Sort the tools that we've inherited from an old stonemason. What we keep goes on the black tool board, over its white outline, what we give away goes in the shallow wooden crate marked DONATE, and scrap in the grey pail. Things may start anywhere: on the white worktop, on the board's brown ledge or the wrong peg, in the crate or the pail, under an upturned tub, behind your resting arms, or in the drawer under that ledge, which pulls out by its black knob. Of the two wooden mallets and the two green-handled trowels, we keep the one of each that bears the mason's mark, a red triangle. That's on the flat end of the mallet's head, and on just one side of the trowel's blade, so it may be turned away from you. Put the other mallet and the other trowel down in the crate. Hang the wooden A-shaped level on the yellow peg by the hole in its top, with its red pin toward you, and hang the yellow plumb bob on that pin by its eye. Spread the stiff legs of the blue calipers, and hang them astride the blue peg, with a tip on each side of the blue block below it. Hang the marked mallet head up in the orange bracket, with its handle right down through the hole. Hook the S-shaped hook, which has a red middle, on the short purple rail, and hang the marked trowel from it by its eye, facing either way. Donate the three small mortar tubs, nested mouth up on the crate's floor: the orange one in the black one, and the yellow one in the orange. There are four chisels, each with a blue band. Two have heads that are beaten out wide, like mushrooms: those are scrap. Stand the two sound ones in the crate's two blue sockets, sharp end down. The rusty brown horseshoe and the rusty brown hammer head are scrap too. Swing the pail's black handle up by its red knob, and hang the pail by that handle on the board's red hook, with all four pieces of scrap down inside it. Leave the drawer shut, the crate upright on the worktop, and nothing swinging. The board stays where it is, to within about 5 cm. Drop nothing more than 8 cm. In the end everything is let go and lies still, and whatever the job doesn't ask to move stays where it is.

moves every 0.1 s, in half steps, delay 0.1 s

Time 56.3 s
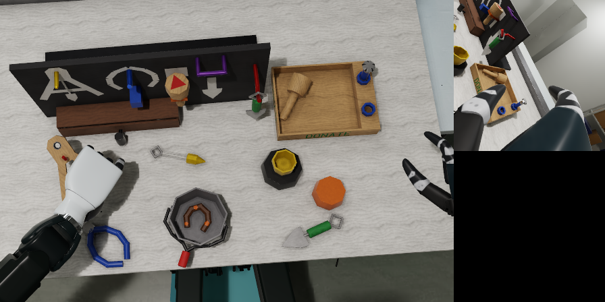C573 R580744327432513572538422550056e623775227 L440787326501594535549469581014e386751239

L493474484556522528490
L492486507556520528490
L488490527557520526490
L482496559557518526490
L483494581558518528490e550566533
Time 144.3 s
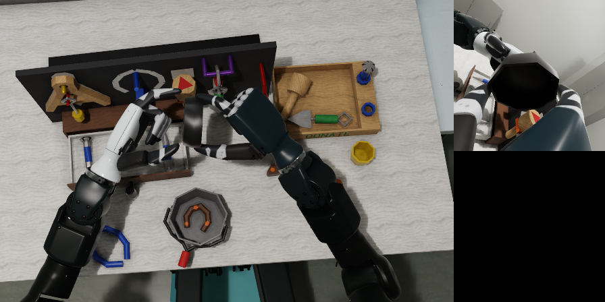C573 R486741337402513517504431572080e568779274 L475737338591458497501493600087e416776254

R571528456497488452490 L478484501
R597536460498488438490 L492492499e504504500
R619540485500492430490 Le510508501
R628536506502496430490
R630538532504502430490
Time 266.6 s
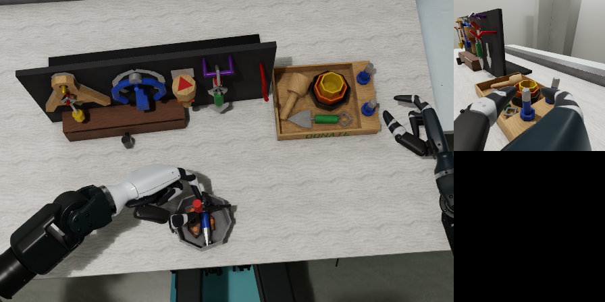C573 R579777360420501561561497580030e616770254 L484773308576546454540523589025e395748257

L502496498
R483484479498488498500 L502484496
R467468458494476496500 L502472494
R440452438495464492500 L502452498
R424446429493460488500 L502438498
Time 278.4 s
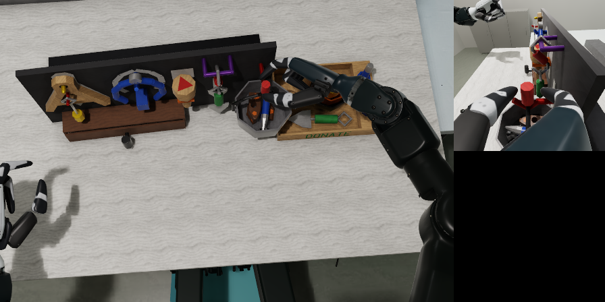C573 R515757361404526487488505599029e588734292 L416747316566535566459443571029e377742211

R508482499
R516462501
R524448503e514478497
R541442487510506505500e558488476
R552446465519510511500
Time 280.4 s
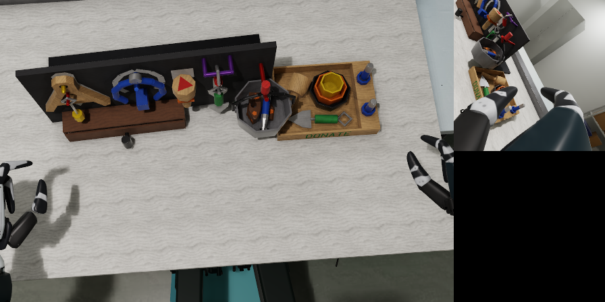C573 R579743327432512572538422549030e639731238 L416747316566535566459443571029e377742211

R502510498
R502510498
R502510498
R502506500
R502504500
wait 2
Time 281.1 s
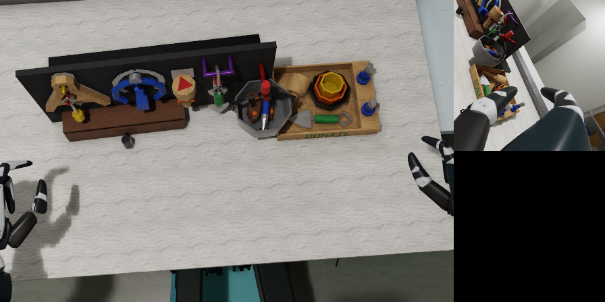C573 R580743327432513572538422549030e639730238 L416747316566535566459443571029e377742211

hold
hold
hold
hold
hold
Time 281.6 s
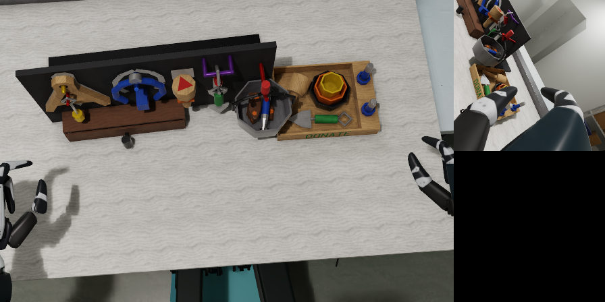C573 R580743327432513572538422549030e639730238 L416747316566535566459443571029e377742211

hold
hold
hold
hold
hold
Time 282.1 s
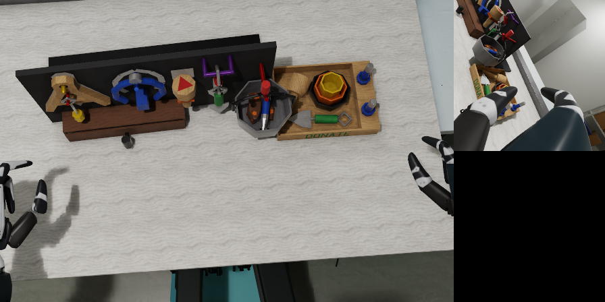C573 R580743327432513572538422549030e639730238 L416747316566535566459443571029e377742211

hold
hold
hold
hold
hold
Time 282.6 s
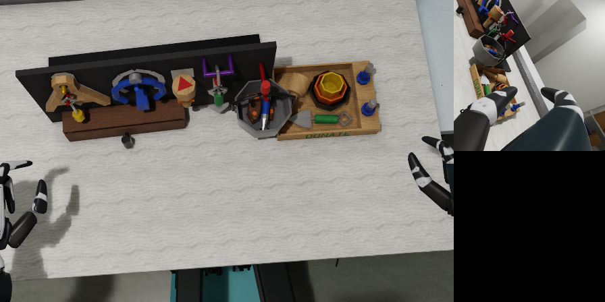C573 R580743327432513572538422549030e639730238 L416747316566535566459443571029e377742211

done
